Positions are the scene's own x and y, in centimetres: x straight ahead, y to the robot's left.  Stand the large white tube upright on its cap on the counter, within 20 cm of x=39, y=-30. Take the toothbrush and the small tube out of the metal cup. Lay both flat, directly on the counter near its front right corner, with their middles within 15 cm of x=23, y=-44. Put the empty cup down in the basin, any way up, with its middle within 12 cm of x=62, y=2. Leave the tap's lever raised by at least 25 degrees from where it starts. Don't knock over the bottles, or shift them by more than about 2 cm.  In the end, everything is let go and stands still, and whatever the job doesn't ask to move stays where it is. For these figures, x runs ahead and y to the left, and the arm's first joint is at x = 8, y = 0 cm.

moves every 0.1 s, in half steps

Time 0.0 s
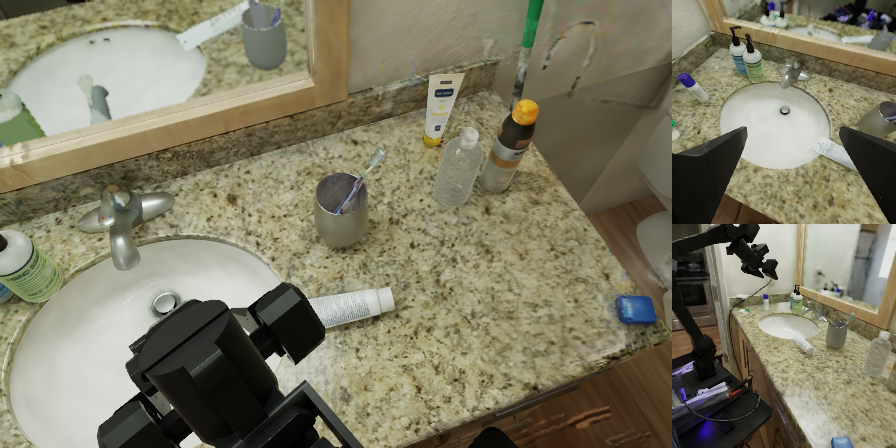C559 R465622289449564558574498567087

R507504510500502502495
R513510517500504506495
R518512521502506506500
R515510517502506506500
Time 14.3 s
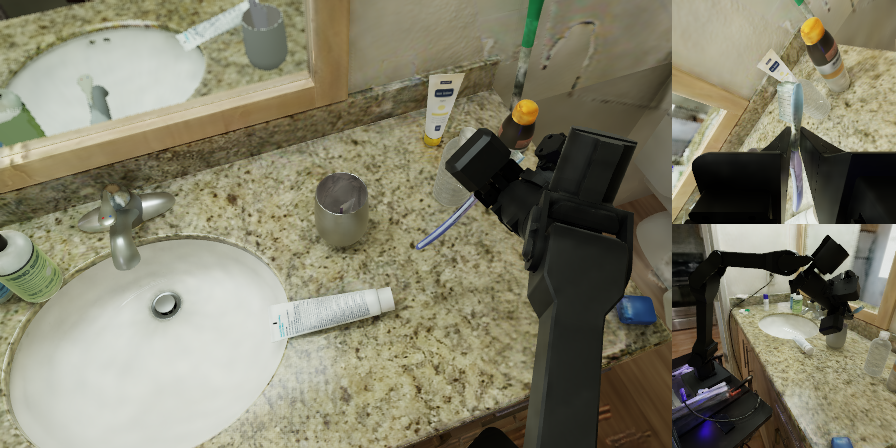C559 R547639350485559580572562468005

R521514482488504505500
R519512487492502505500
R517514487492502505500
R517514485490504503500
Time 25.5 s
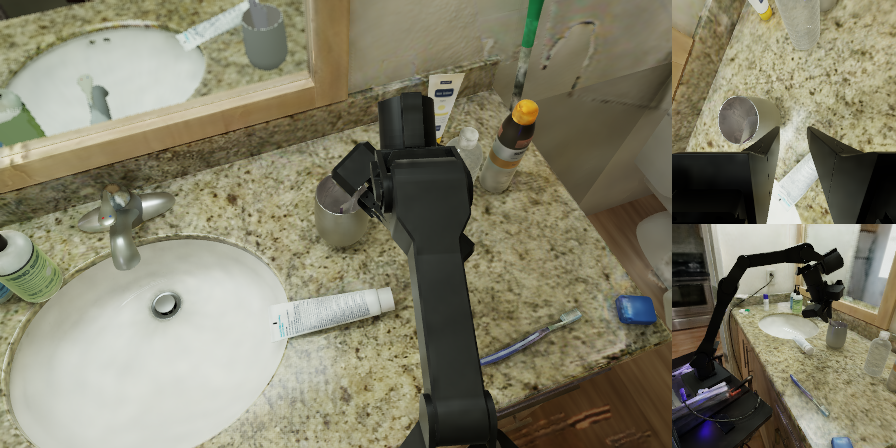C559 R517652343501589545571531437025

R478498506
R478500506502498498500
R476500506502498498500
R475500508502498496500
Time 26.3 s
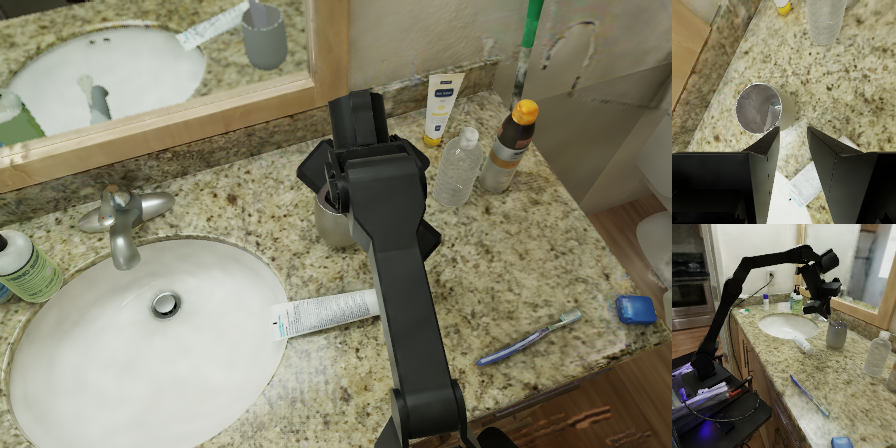C559 R507652346503588548575529441025

R484502503
R486500503502498498500
R488500503
R492500503
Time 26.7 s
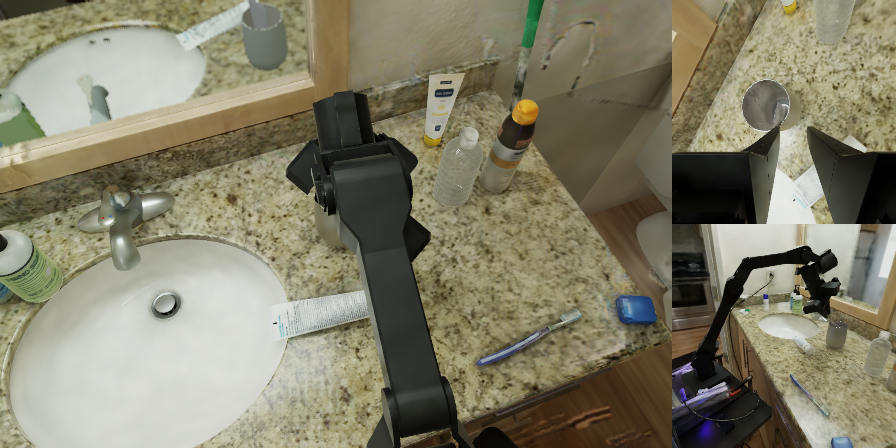C559 R505652347504587549576529442025

R492500503500500500496
R492500503
R492502503502500498500
R492500503
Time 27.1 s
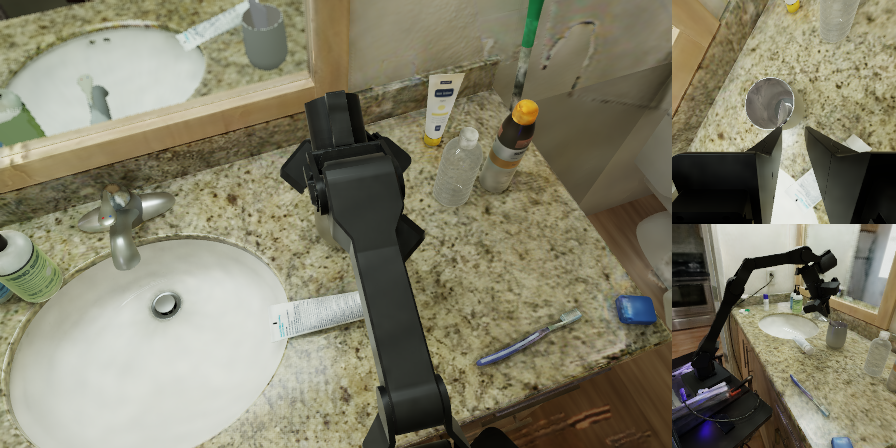C559 R503652347504587549576529442021

R492500501
R492498501
R492500501500498498500
R492502503
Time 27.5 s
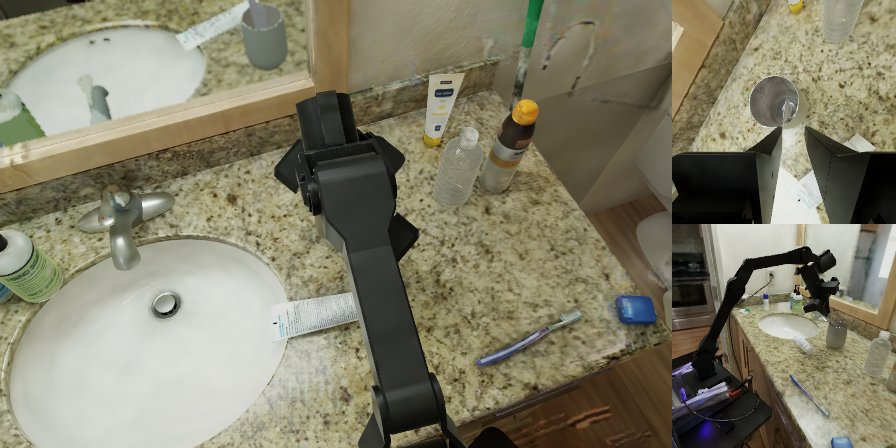C559 R501652347505587550577529443021

R492500503
R492500503
R492500503502500498500
R492500501
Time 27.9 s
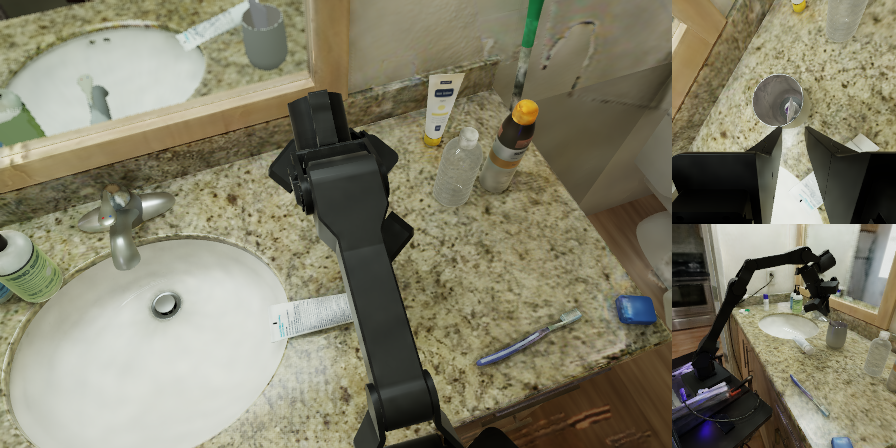C559 R500652348505586550578528443021

R494502500
hold
hold
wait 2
R501510508
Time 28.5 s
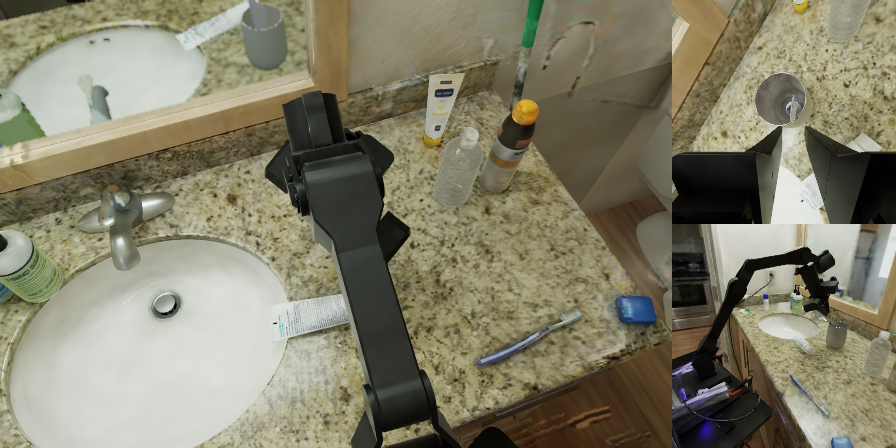C559 R499652348506586551578528444021

R501520514
R501526516500498500500
R501528516
R503526516
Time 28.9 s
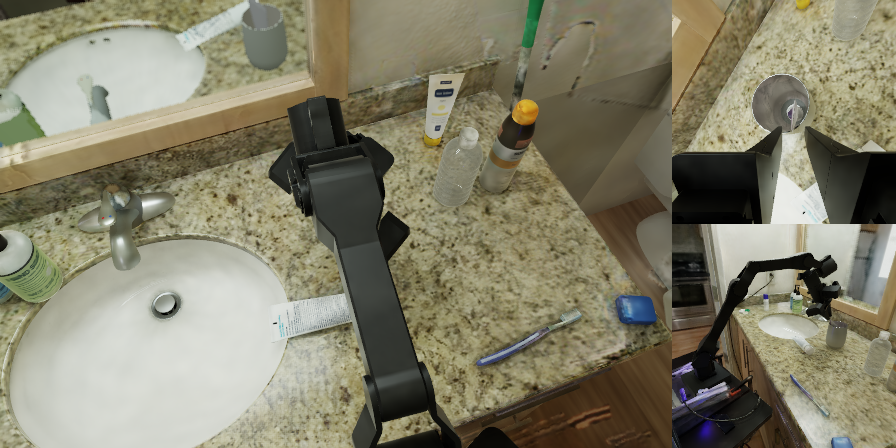C559 R499657351505586551578528444021

R503528516
R501518510
R503518508502498500494
R507522510502500500494
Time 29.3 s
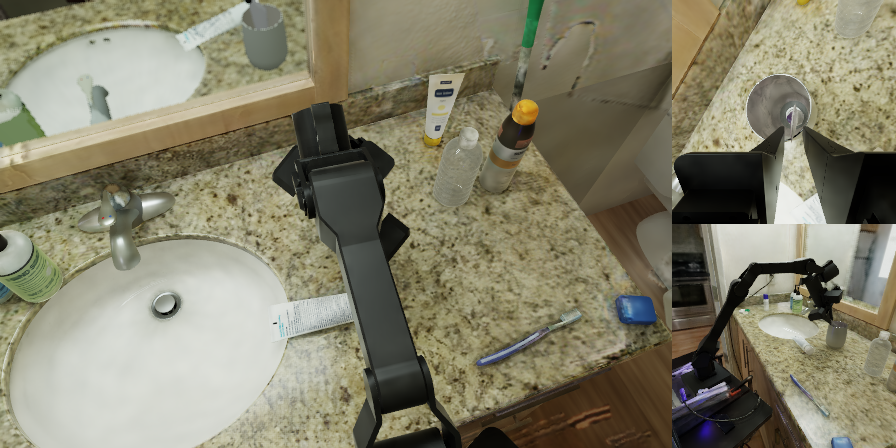C559 R500661353505586551578528444017

R505520508500500500491
R500508504500500500493
R500502500500500500495
R502488496502500502500
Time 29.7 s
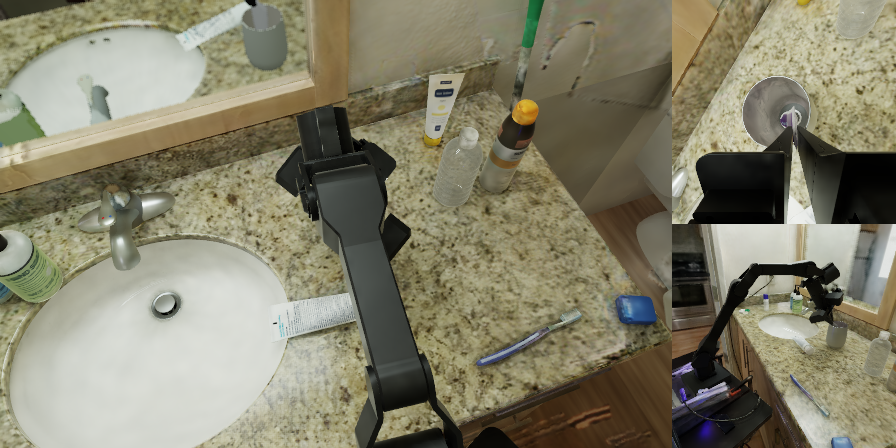C559 R501662354505585552578529445003

R503472492506500502500
R505450488512500503500
R507434485516500503500
R509428485518500503500
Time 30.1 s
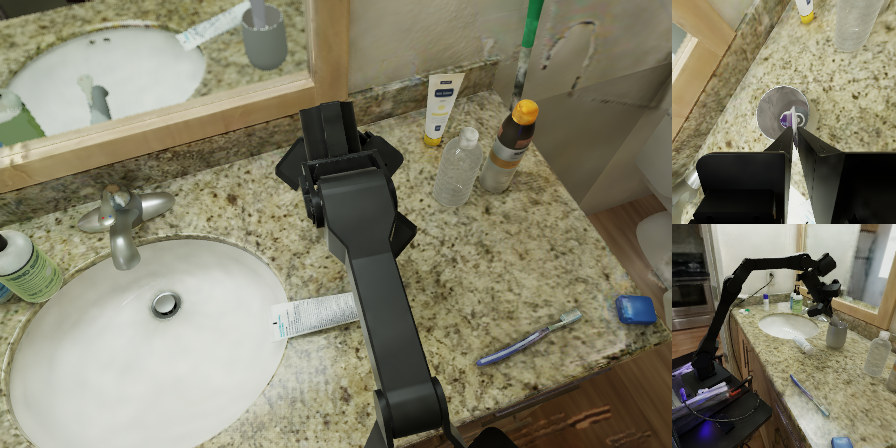C559 R501652352503581559577535447002

R507428483518500503500
R509430485518500503500
R507430485518500503500
R505442488514500503500
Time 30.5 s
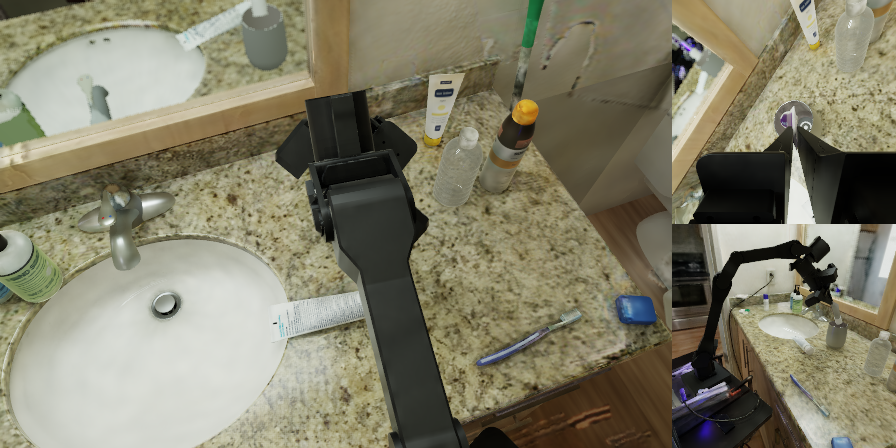C559 R503638349502573568577543452002

R505454490512500503500
R504476494506500502500
R502494498
hold
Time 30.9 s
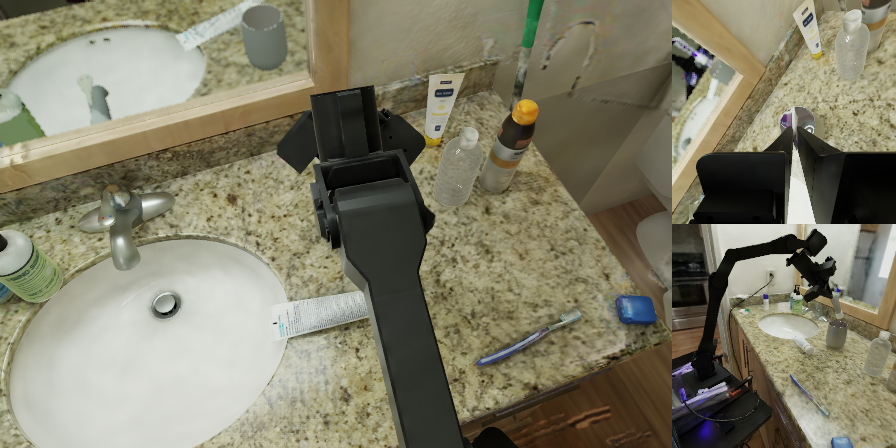C559 R504634348501570571576546454002

hold
hold
R512502497
R524502496500502498500
R530504496
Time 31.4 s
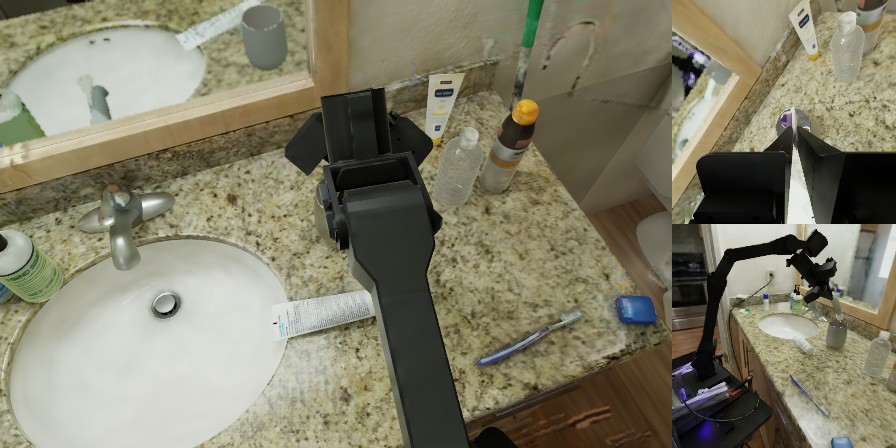C559 R506634348502570571576545453002

R530504496502502498500
R520504496
R522504496502502498500
R524504496
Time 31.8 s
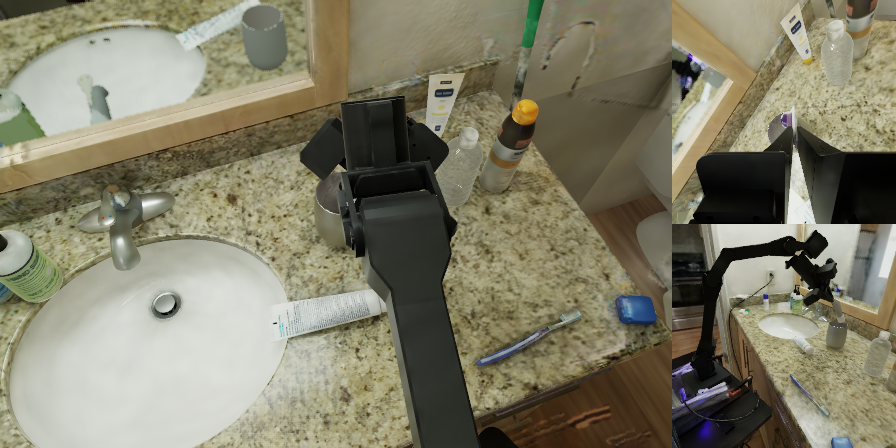C559 R511635347504570572576545453002

R530506496502504498500
R530504496
R530504494500502498500
R528504494500502498500
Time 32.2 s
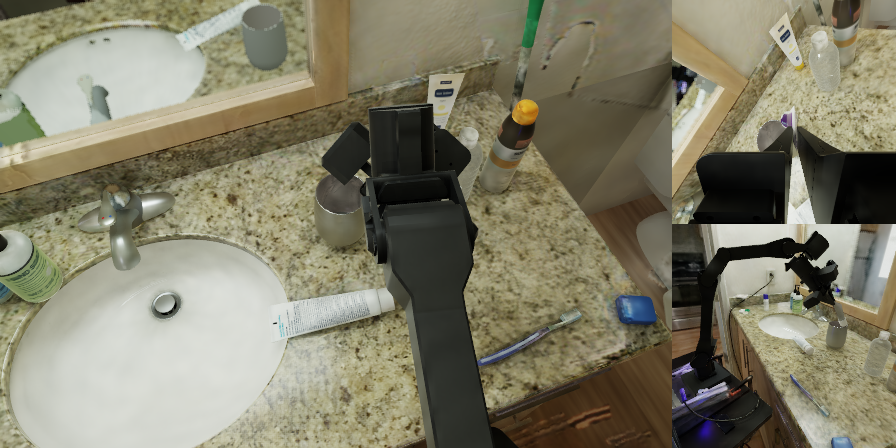C559 R517636346506569572576544451002

R530506496502504498500
R526504496
R526506496
R526504496502502498500
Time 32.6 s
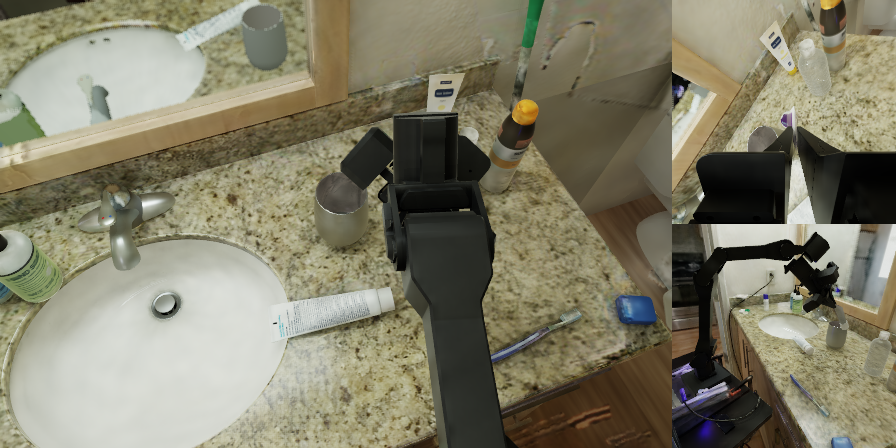C559 R523638346508569572575544450002

R528508496
R528508496502502498500
R528506496502502498500
R530506496502504498500
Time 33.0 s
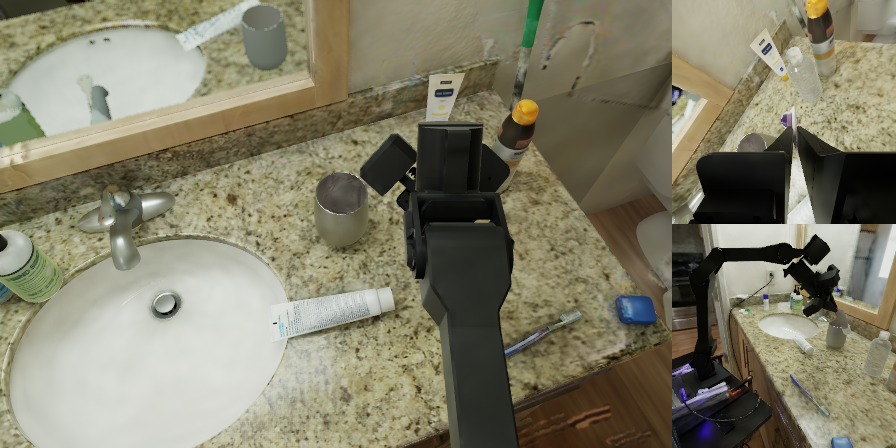C559 R529639345511568573575543449002

R528506496
R526506496500502498500
R526508498
R526508498502502498500
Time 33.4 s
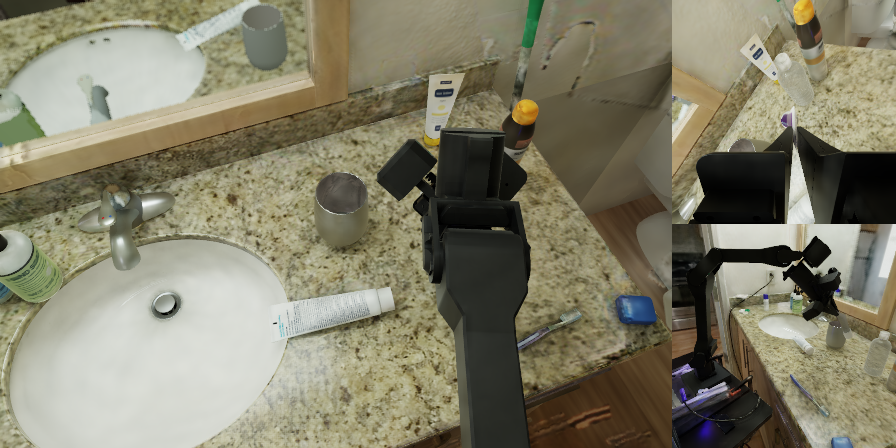C559 R534641344512568573574542448002

R528510496502504498500
R528510496
R528510498502502498500
R530512498500502496500
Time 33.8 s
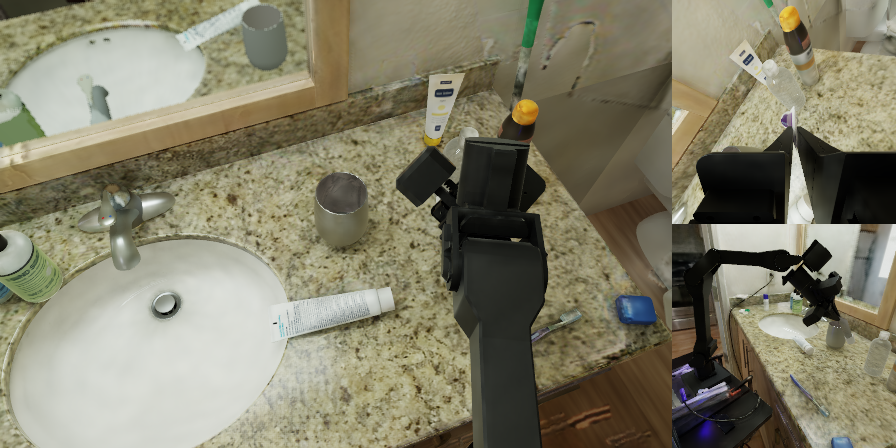C559 R540643344514567573574542447002

R528510498500504496500
R524510496
R524512498502502500500
R526512498502502498500
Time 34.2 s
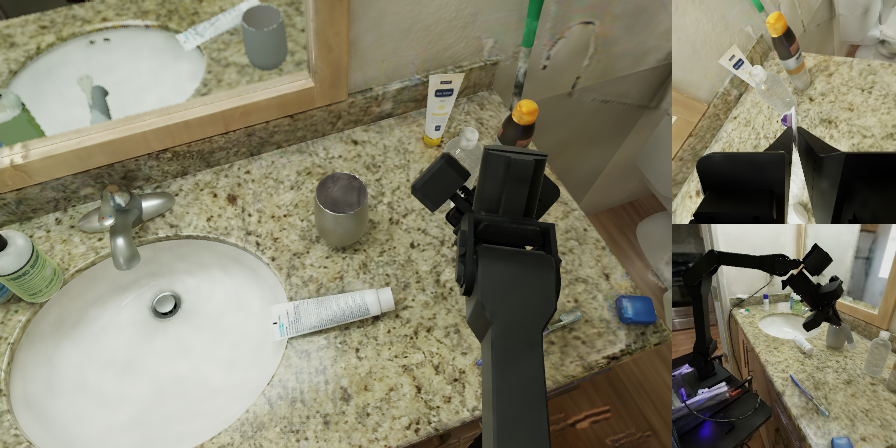C559 R544645343517566573574541446002

R526514498
R526512498502502498500
R526512498
R526512498502504498500
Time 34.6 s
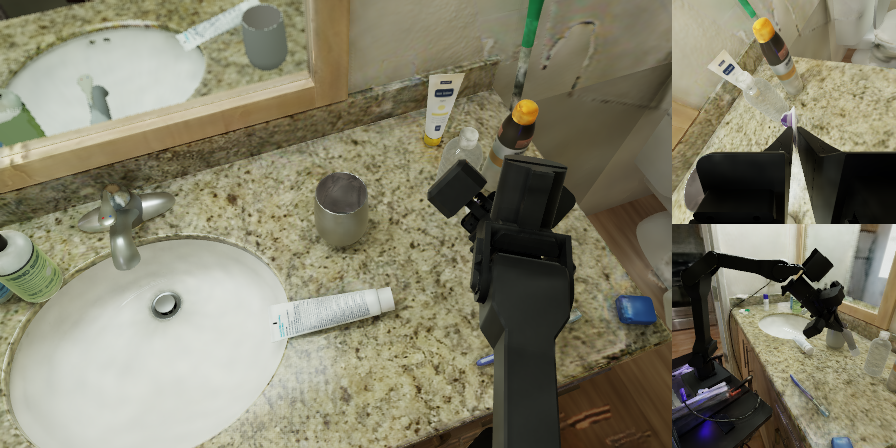C559 R550648343519565573573540445002

R526512498
R524512498
R524512498500502498500
R522516500500504498500
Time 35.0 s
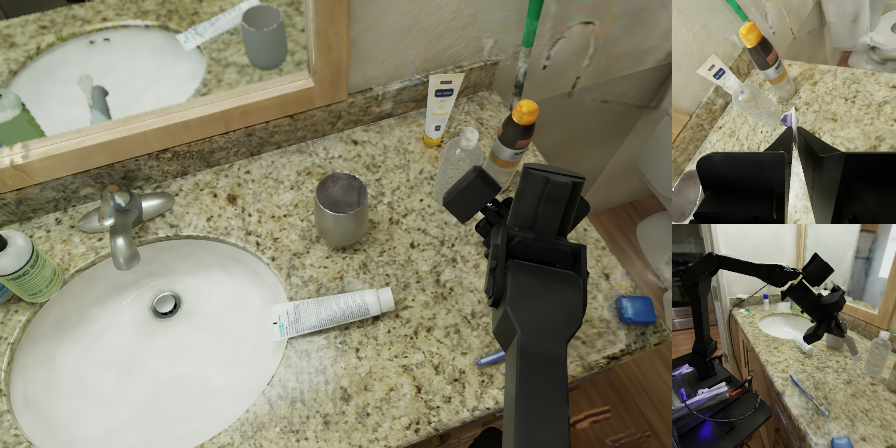C559 R555650342521565573573540444002

R524518500
R526518500502502498500
R526518500
R524516500502502498500
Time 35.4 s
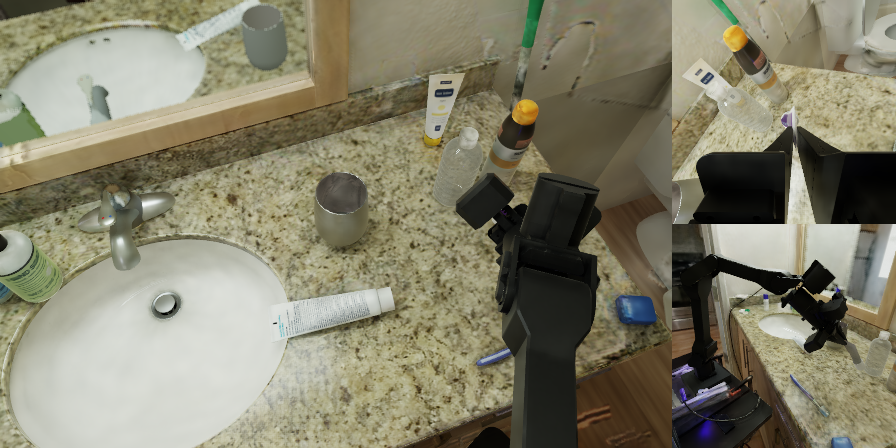C559 R560654342523564574572540443002

R524516500
R522516500500504498500
R522514500
R522518500500502498500
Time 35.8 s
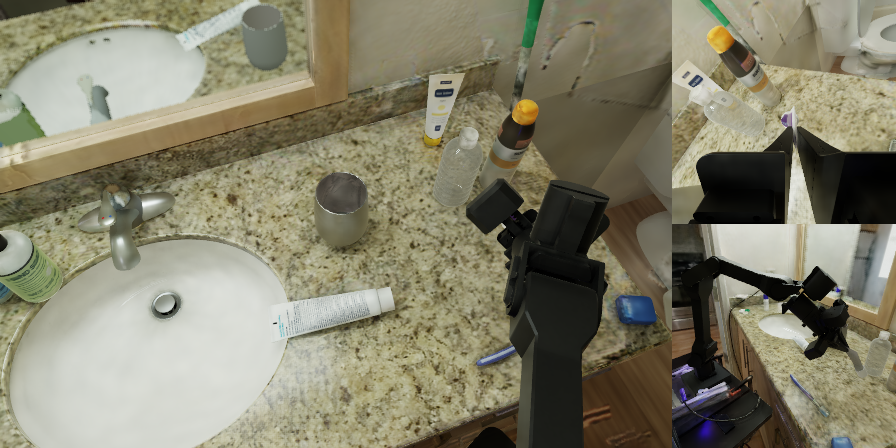C559 R565657342525563573572539442002

R526518498
R526520498502502498500
R524516500
R524516500502504498500
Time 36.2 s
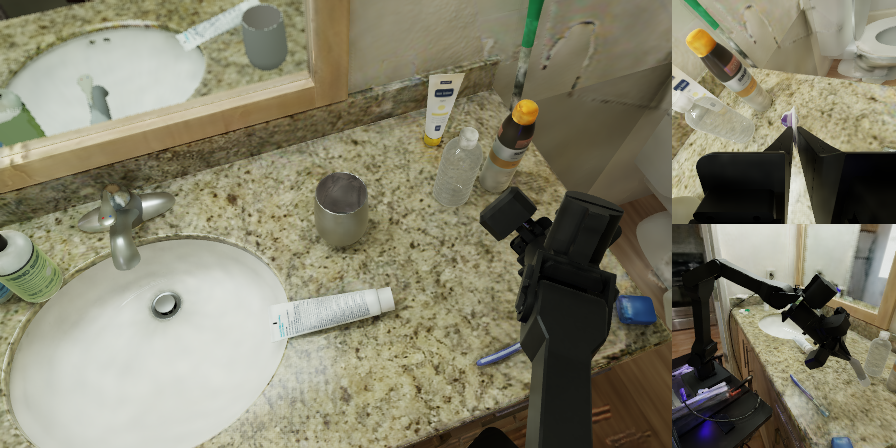C559 R570660342527562574571539441002

R524518500
R520516500502502498500
R514520497
R510524493
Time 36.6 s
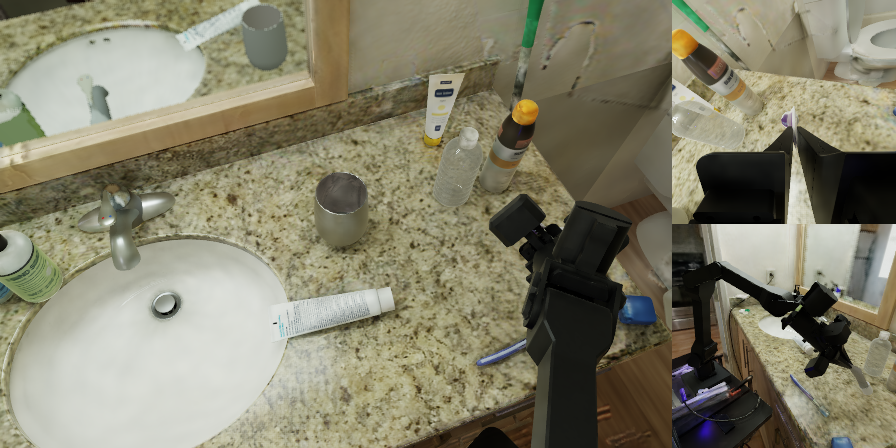C559 R574664342529561574571538440002

R505528492500502498500
R505528492
R507530491
R504516496
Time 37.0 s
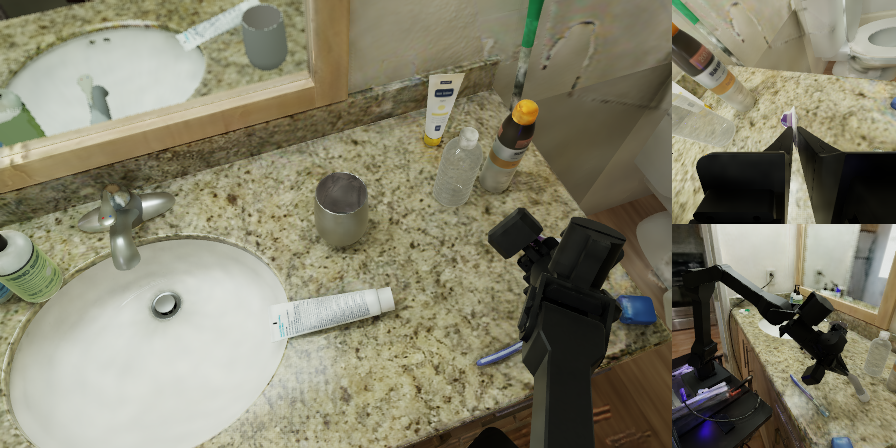C559 R575669340530561573570538440002

R498516494
R493522490
R491528489
R493530490
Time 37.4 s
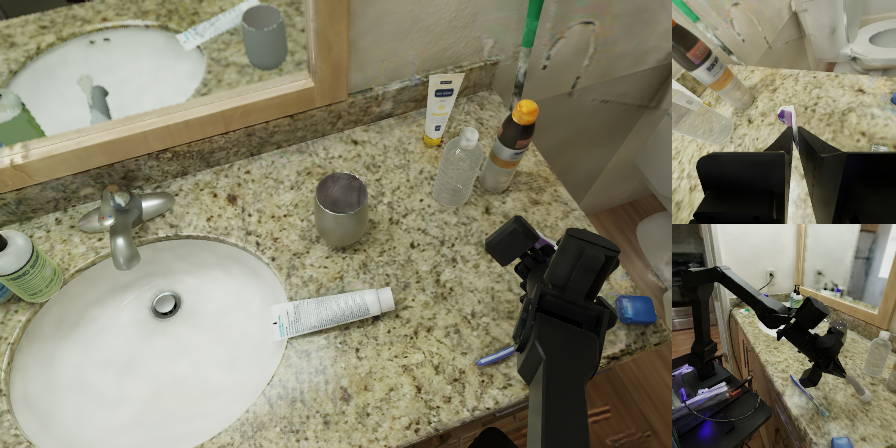C559 R574671339530559574571538441002

R493524492
R493522492
R495524492
R496524494
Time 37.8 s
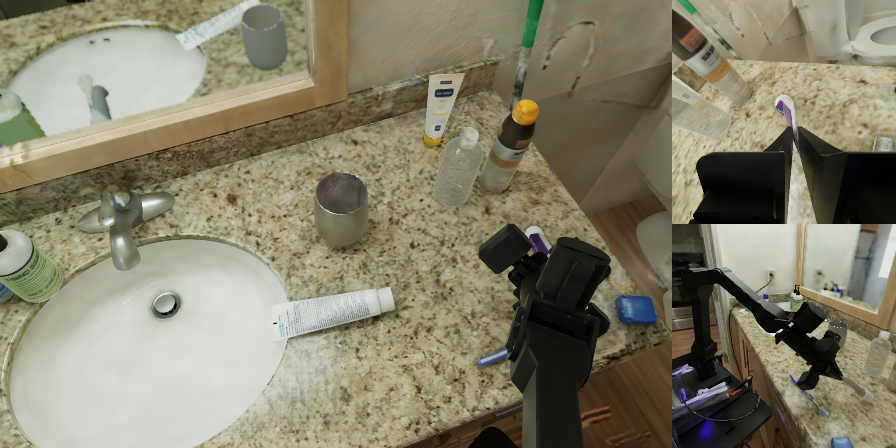C559 R573675338530559575571538441002

R498522494
R498520494
R497522492
R498520494
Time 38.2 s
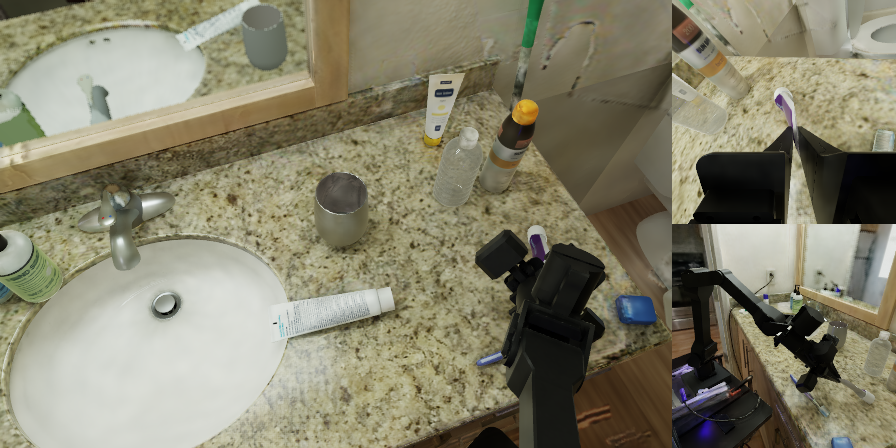C559 R572677337530560575571538441002

R498516496
R500514496
R498516496
R498516494
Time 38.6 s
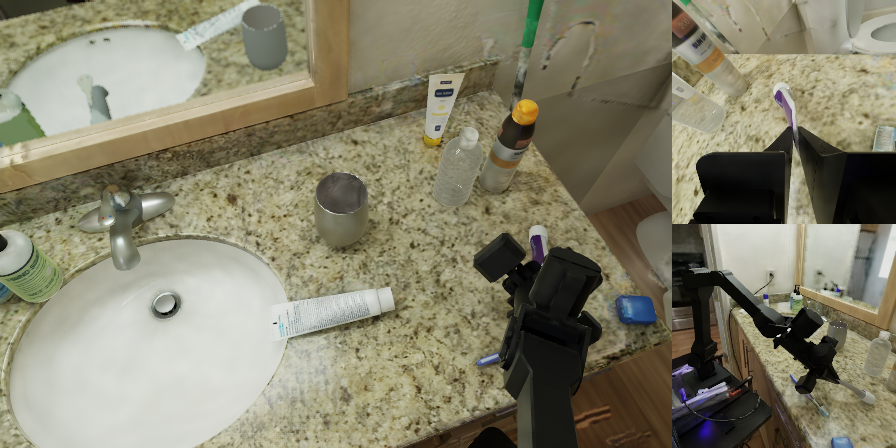C559 R572678337530560575571538441002

R498516496
R500518494
R500516496
R498516496
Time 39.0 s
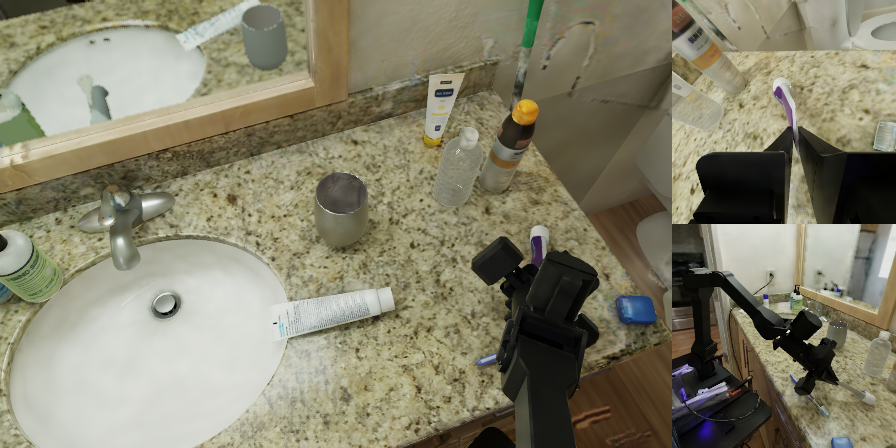C559 R571680337530560575571538441002

R498516494
R500516496
R500518494
R498514496
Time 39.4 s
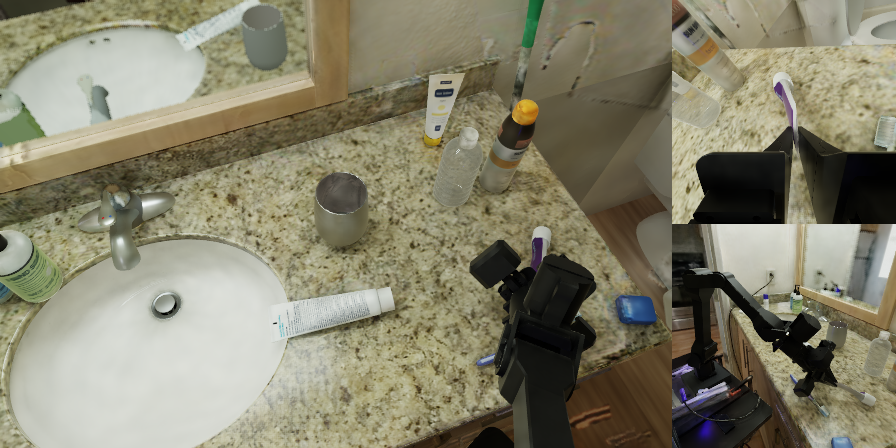C559 R571682336530560575571538441002

R500510496
R500508498
R500508498
R500506498
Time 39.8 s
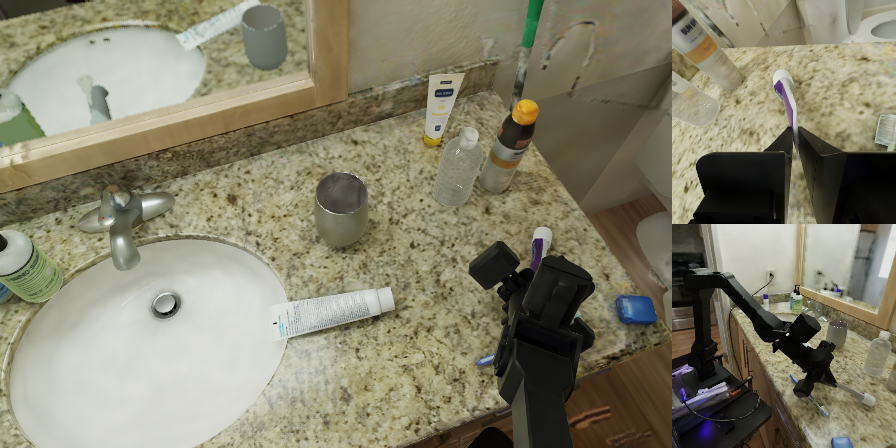C559 R571683336530560574571538441002

R500506498
R502504498
hold
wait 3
R498500500500500500530
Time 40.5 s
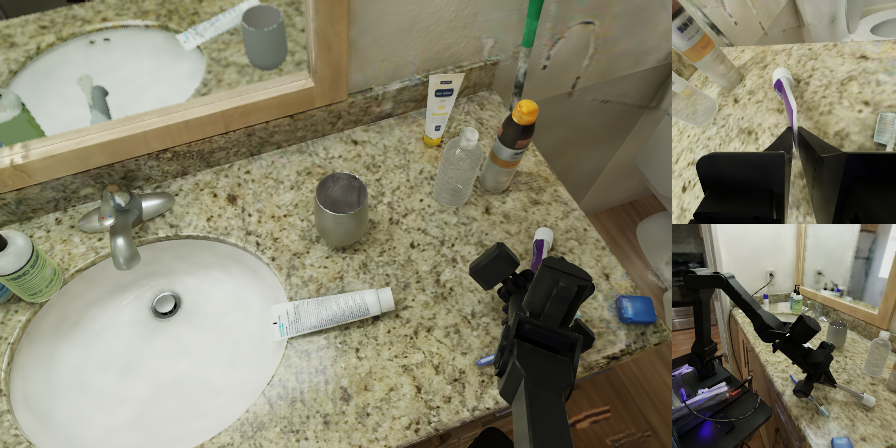C559 R571683336530561574571538440007

R500500498500500500530
R500500500500500500521
R500496502
R500494502
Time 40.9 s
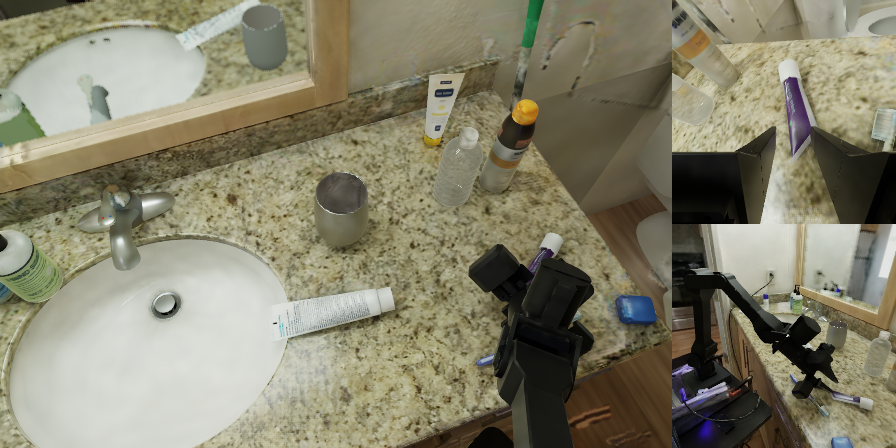C559 R571684335530561573571537440032

hold
R500496502
hold
R495476492498494496500
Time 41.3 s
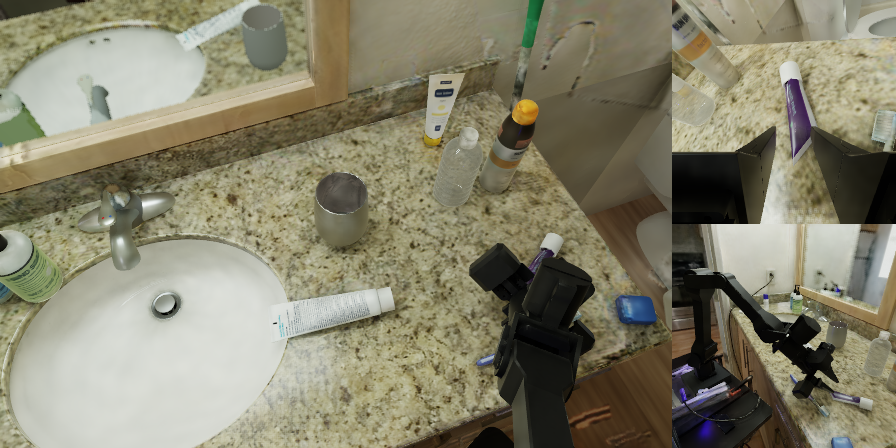C559 R571684335530561573571537440032

R493456485494488494500
R475428490489476491500
R458412497489468489500
R433418521489466487500
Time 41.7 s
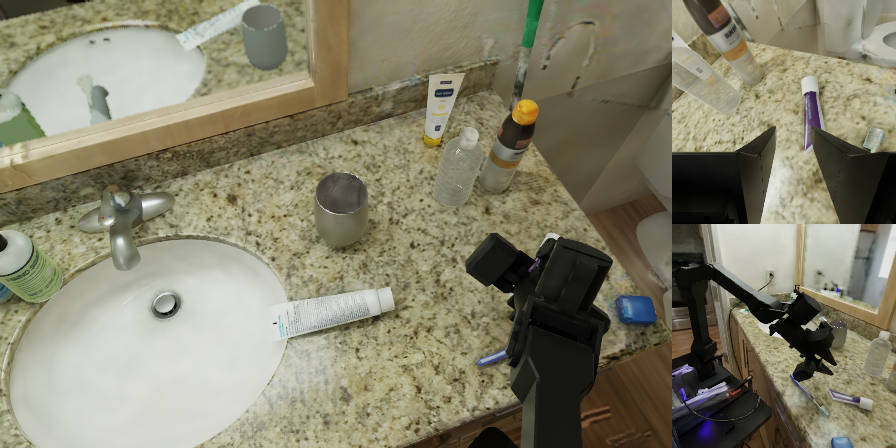C559 R565669334521564574582529451032

R419434540487468487500
R436460535491478491500
R463480521494486494500
R479492514496492496500
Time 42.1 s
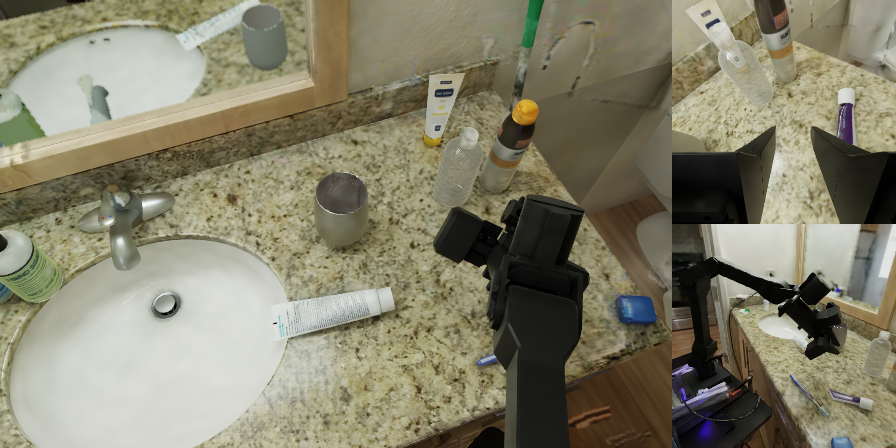C559 R555661340514567573590523462032

R477490514496492496500
R475488512496492496500
R477490512496492496500
R475490514498490496500
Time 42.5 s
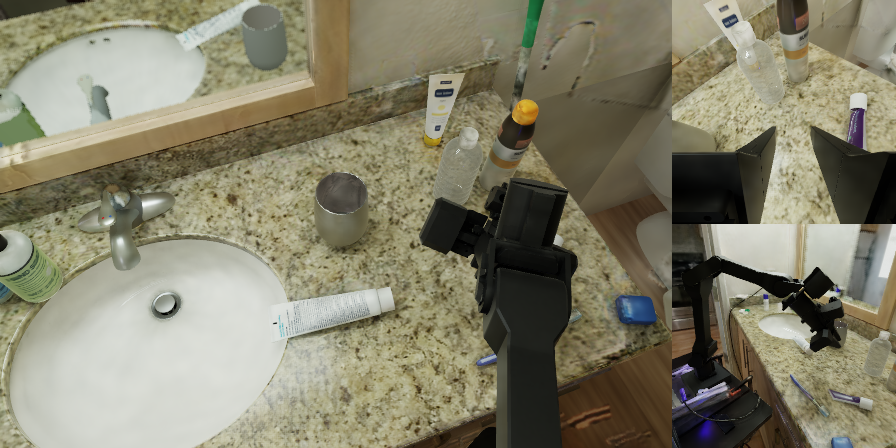C559 R550659343512568572592520467032

R477490514498492498500
R477494512496492498500
R475496512496492496500
R473496512496492496500
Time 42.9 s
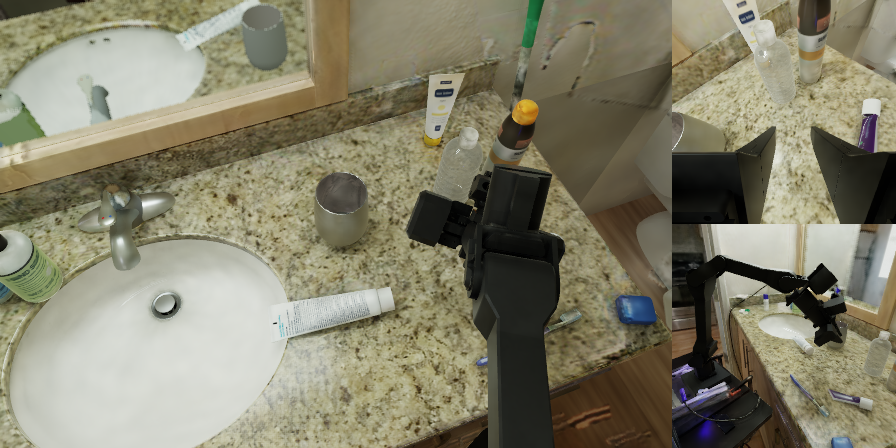C559 R545657346508570571595517473032

R473496514496490496500
R473496512496490496500
R473496512498492496500
R473496512498492496500
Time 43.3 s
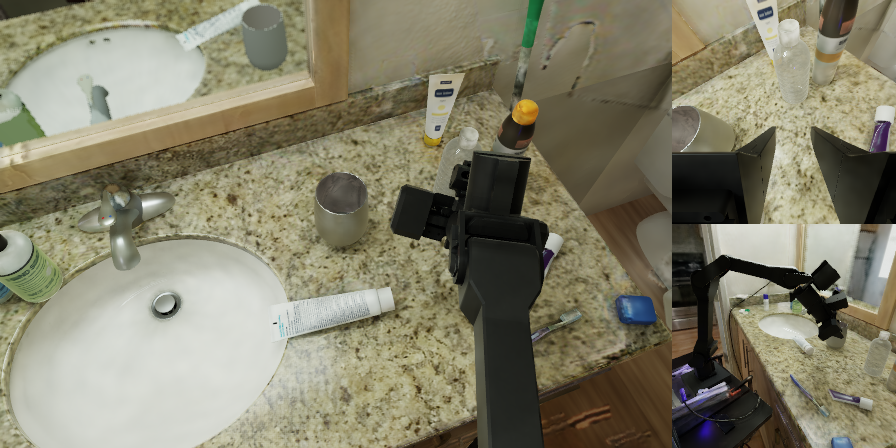C559 R539656348505571570597514478032

R475496512496492496500
R475498512496492496500
R473500510496492498500
R473502512496492498500
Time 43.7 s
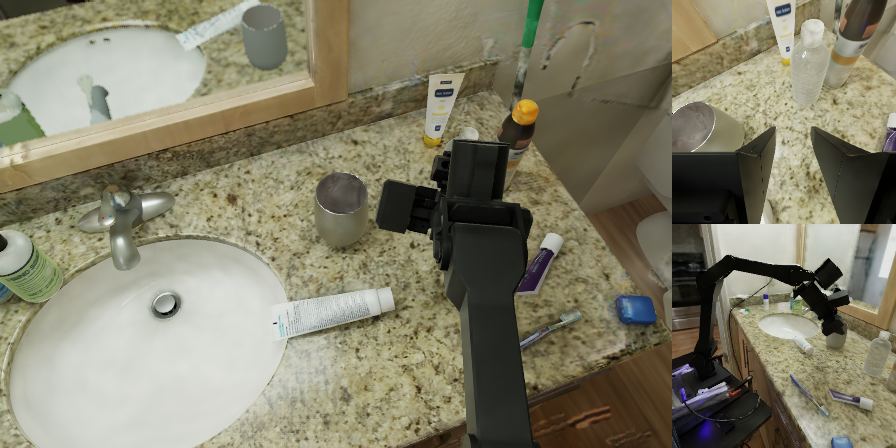C559 R534656350503573569598511483032

R473500512498492496500
R473500512498490496500
R473502512496490496500
R473500512496492496500
